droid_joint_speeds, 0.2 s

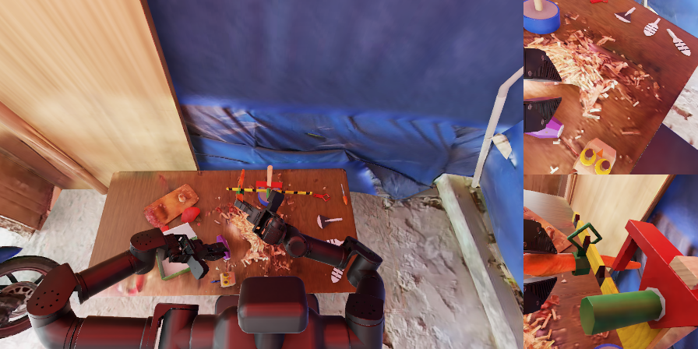R joints -38 -28 63 -119 -105 -9 -58, 466 107 192, 61 55 -57, -4 -69 -72, 29. L joints 3 108 -23 -137 0 -12 -25, 275 175 153, 18 -58 -79, -60 57 -56, 19. Camera 64 8 1268, 45 1 -90, -1 -100 -1

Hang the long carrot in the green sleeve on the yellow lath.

[0.03, -0.10, -0.03, -0.07, -0.03, 0.01, 0.03, 1.00, 0.00, 0.00, 0.00, 0.00, 0.00, 0.00, 0.00, 0.81]
